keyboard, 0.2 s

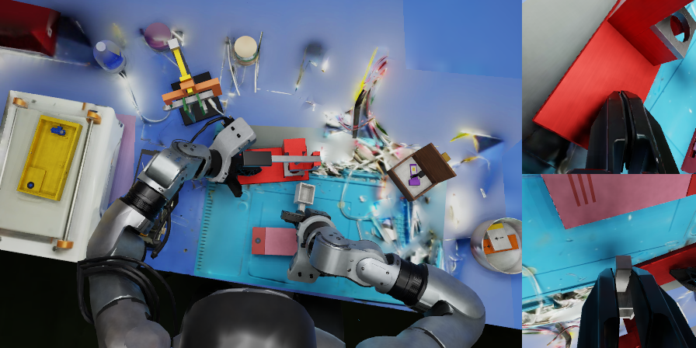R 78 816 39, -16 92 36, -95 -24 19, 10. L -4 854 128, 71 70 2, 49 -48 -73, 0. Camera 873, 1 99 14, 100 -1 0

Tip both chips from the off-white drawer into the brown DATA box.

R> a1 f4 w2 i2 q4 l4 x10
